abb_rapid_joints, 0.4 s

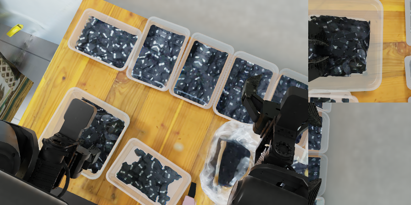R joints 9 -11 3 -100 -7 29 3, 501 -240 129, 83 10 -55, 14 -99 3, 95. L joints 27 16 -26 -117 53 52 57, 165 88 35, 25 1 -97, 1 -100 0, 22. Camera 178 -88 960, 17 9 -98, 47 -88 0
T_ROB_R: MoveAbsJ [8.7,-10.7,3.4,-99.9,-7.0,29.0,2.8], vmax, fine, tool0;
T_ROB_R: g_MoveTo 94.6;
T_ROB_L: MoveAbsJ [26.7,15.9,-26.4,-117.5,53.0,51.6,57.2], vmax, fine, tool0;
T_ROB_L: g_MoveTo 22.3;

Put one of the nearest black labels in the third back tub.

T_ROB_L: MoveAbsJ [24.8,18.1,-28.4,-115.5,55.3,48.8,57.5], vmax, fine, tool0;
T_ROB_L: g_MoveTo 16.8;
